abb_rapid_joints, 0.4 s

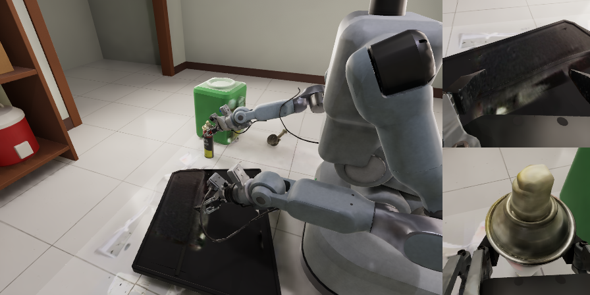R joints -46 64 2 68 48 -18 25, 650 -335 149, 77 -16 -62, -21 -98 0, 61. L joints 93 -76 -28 -114 -11 29 2, 411 194 218, 79 -15 -59, -17 -99 3, 101. Camera 115 732 852, 32 -77 -56, -93 -38 0
T_ROB_R: MoveAbsJ [-45.8,63.8,2.4,67.9,48.0,-17.5,24.8], vmax, fine, tool0;
T_ROB_R: g_MoveTo 61.1;
T_ROB_L: MoveAbsJ [92.5,-76.2,-27.6,-114.5,-10.5,29.1,2.1], vmax, fine, tool0;
T_ROB_L: g_MoveTo 101.4;

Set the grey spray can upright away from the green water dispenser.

T_ROB_R: MoveAbsJ [-47.0,63.1,2.8,70.5,48.5,-18.3,25.8], vmax, fine, tool0;
T_ROB_R: g_MoveTo 20.2;
